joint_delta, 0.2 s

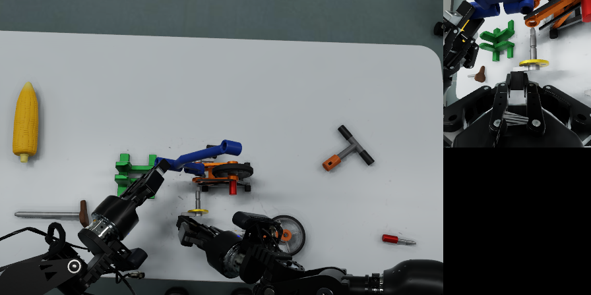R joints 42 -13 -3 100 -60 -25 -26, 302 46 61, 48 63 -61, 2 -70 -71, 22. L joints -34 37 -6 -100 -128 -31 2, 405 97 117, 78 -52 -34, 0 54 -84, 23. Camera 158 -27 1044, 30 0 -95, 1 -100 0

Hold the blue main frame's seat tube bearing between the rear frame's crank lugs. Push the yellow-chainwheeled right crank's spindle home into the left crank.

R501501500500501500500486 L518491493515506505499485
